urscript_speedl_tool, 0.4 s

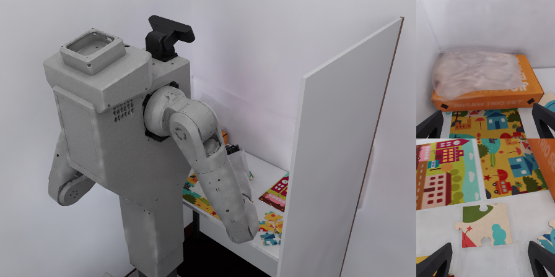R -12 1277 1674, -57 61 55, 72 6 69, 74. L -120 1154 1780, 60 35 72, 76 2 -65, 89. Camera 1307, 0 56 83, 100 0 0

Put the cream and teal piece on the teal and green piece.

speedl(in_tool([0.001, -0.004, 0.022, 0.13, -0.02, -0.11]), a=5) # right
rq_move(44) # right
speedl(in_tool([0.000, 0.000, 0.000, 0.00, 0.00, 0.00]), a=5) # left
rq_move(2) # left
